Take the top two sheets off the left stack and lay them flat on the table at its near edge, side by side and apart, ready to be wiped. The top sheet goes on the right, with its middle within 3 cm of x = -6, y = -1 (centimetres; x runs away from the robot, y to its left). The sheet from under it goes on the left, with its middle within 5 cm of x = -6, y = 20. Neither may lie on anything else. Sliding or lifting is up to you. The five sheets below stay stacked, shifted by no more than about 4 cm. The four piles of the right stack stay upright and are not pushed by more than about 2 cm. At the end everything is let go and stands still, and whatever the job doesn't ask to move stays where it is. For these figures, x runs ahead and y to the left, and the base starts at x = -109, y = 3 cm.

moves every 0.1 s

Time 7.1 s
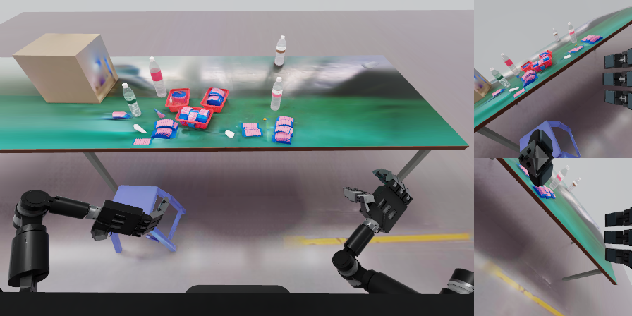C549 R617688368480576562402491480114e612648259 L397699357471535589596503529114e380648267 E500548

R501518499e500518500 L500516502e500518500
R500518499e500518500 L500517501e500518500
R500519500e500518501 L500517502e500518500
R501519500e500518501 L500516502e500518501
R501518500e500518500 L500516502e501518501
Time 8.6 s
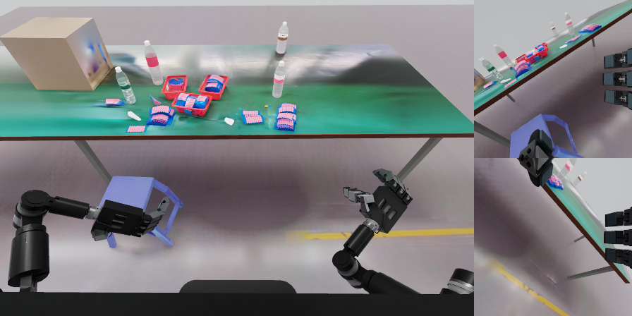C549 R617688368480576562402491480114e612648259 L397699357471535589596503529114e380648267 E500548

R501518499e500518500 L500516502e500518501
R501518499e500518500 L500516502e500517501
R501518500e500517500 L500516502e500517501
R501519500e500518501 L500517501e501518501
R501519500e500518500 L500517502e501518500
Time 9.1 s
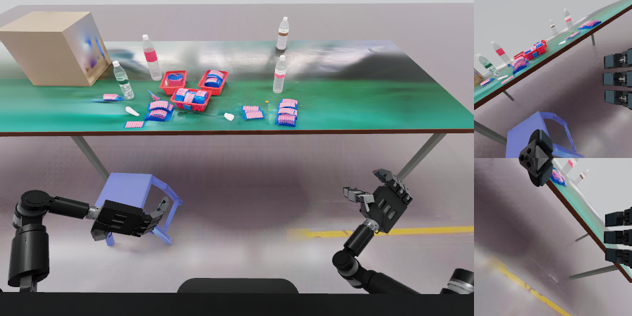C549 R617688368480576562402491480114e612648259 L397699357471535589596503529114e380647267 E500548

R501512500e500512500 L501510502e500512501
R501506500e500506500 L500504502e500506500
R501503499e501503500 L500501502e500503501
R501503499e501504499 L500501502e500504501
R501504500e501505499 L500501502e500505501
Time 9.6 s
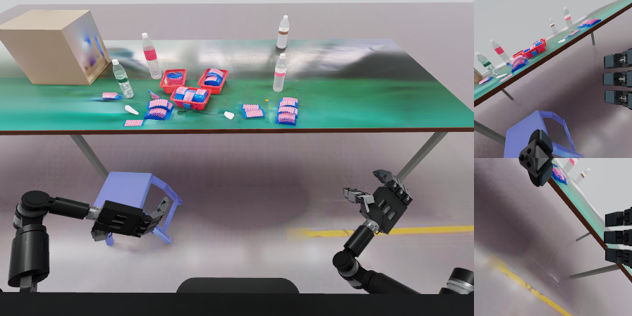C549 R617689368480576562402491480114e612648259 L397699356471535589596503529114e380648267 E500548

R501504500e501506499 L500502501e500506500
R500504500e501505499 L501502502e500505500
R501503500e501504500 L501501502e500504501
R501504499e501505499 L500501502e500505501
R501503500e501506498 L500502502e500506501
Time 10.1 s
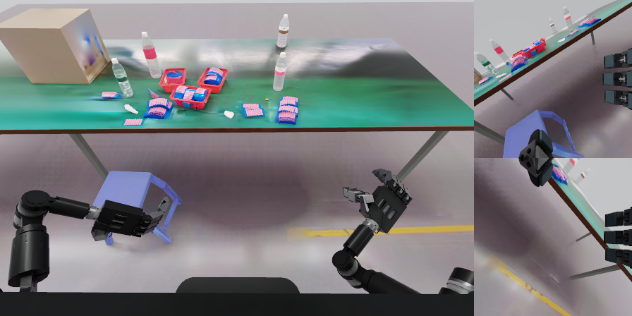C549 R617688368480576562402491480114e612648259 L397699357471535589596503529114e380648267 E500548

R501503500e501504499 L500502502e500504501
R501504499e501503500 L500501502e500503501
R501504499e501504500 L500501502e500504501
R501503500e501505499 L500501502e500505501
R501503500e501506498 L500501502e500506501
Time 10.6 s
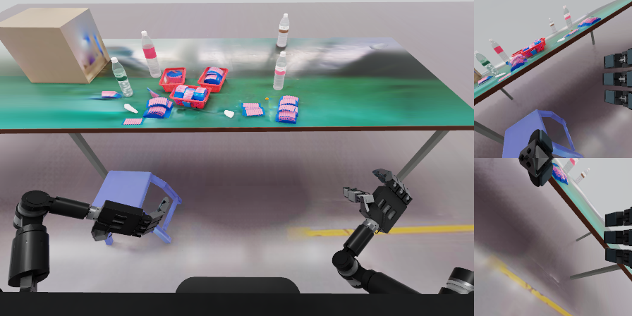C549 R617688368480576562402491480114e612648259 L397699357471535589596503529114e380648267 E500548

R501504500e501505499 L501502501e501505500
R501504500e501504500 L501502501e500504500
R501504499e501505499 L500502502e500505501
R501503500e502505498 L500501502e500505501
R501502500e500503499 L500500502e500503501
